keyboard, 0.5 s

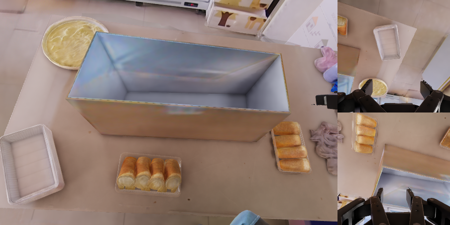R 394 348 214, -11 89 44, -97 0 -24, 47. L -347 323 40, -12 88 45, -97 0 -26, 88. Camera 745, 11 90 41, 99 -13 0

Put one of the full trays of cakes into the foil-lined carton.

R> d92 f89 w2 k11 e5 j3 x33
